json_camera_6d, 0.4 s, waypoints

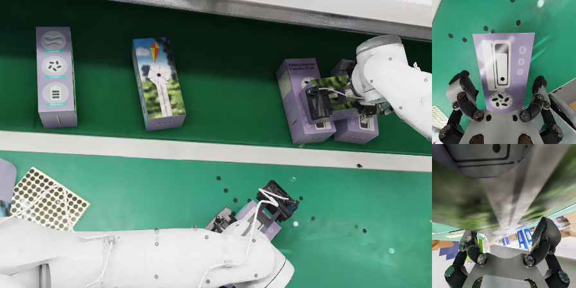R 320 -116 943, 15 4 99, -20 -98 7, 119. L 48 190 820, 1 11 99, 71 70 -8, 120. Camera 849, 23 -34 -91
{"right": {"position": [0.320, -0.116, 0.943], "rotation": [-0.968, 0.210, 0.137, -0.202, -0.977, 0.070], "gripper": 0.119}, "left": {"position": [0.048, 0.190, 0.820], "rotation": [0.702, -0.708, 0.073, 0.712, 0.697, -0.085], "gripper": 0.120}}

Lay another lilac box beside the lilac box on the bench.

{"right": {"position": [0.320, -0.116, 0.943], "rotation": [-0.968, 0.211, 0.137, -0.203, -0.977, 0.068], "gripper": 0.078}, "left": {"position": [0.048, 0.191, 0.819], "rotation": [0.702, -0.708, 0.074, 0.712, 0.697, -0.084], "gripper": 0.120}}
